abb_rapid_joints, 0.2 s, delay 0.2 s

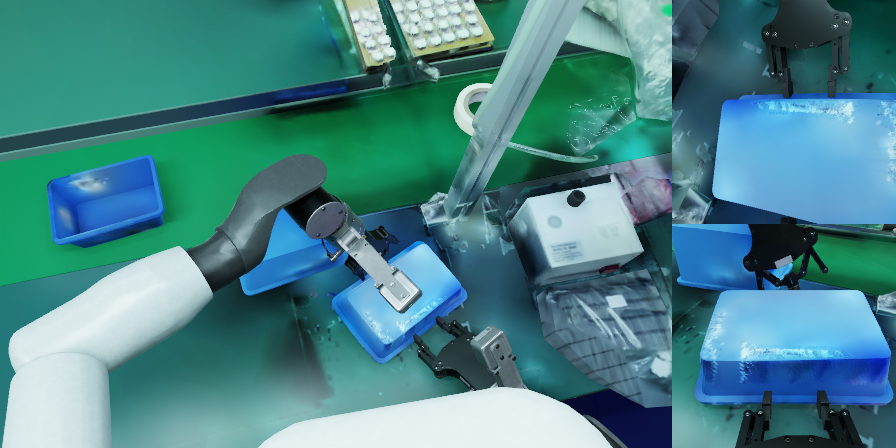R joints -56 23 -4 -119 8 -6 6, 259 -172 20, 83 37 -41, 41 -91 0, 43. L joints -66 11 87 -72 8 -6 -60, 395 -118 49, -7 -44 -90, -46 81 -36, 0. Camera 107 28 833, 43 -10 -90, -22 -97 0
T_ROB_R: MoveAbsJ [-55.7,23.4,-3.9,-118.5,8.2,-5.8,6.2], vmax, fine, tool0;
T_ROB_R: g_MoveTo 43.4;
T_ROB_L: MoveAbsJ [-66.0,11.1,87.2,-72.5,7.6,-5.5,-60.2], vmax, fine, tool0;
T_ROB_L: g_MoveTo 0.0;

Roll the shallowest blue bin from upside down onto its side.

T_ROB_R: g_MoveTo 44.4;
T_ROB_L: MoveAbsJ [-67.1,11.3,89.5,-74.0,6.2,-4.0,-58.8], vmax, fine, tool0;
